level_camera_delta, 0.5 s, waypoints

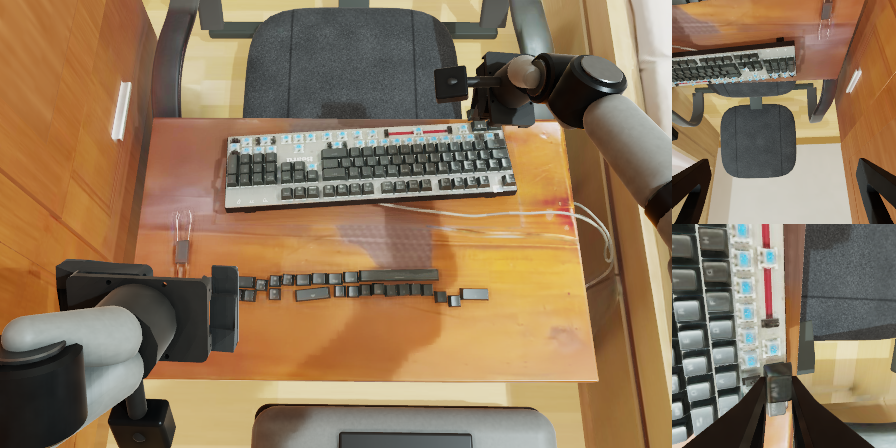R 206 770 457, -25 95 17, -4 -18 98, 15. L -149 502 132, 0 82 57, -100 -2 4, 89. Camera 852, -1 94 34, 100 1 0

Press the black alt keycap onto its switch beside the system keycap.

R491523503499497501493 L500500500
